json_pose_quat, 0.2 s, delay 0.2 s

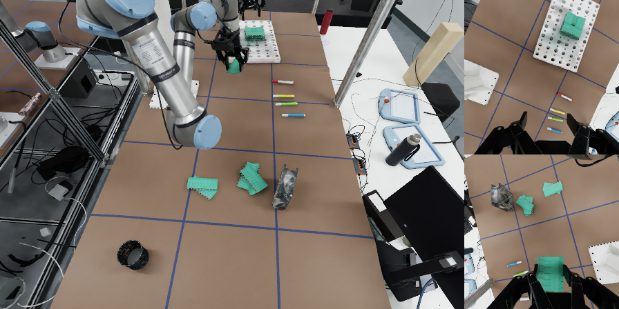R 373 -233 370, 13 -2 -99, -95 27 -13, 60. L 435 175 394, 10 -3 -99, 92 38 9, 88. Camera 419 -1140 1004, -3 57 -82, 100 7 1
{"right": {"position": [0.373, -0.233, 0.370], "rotation": [0.044, -0.602, 0.796, -0.048], "gripper": 0.060}, "left": {"position": [0.435, 0.175, 0.394], "rotation": [0.052, 0.555, 0.830, 0.017], "gripper": 0.088}}

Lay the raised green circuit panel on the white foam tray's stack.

{"right": {"position": [0.409, -0.143, 0.445], "rotation": [0.056, -0.676, 0.734, -0.033], "gripper": 0.026}, "left": {"position": [0.433, 0.071, 0.459], "rotation": [0.060, 0.671, 0.739, 0.024], "gripper": 0.087}}
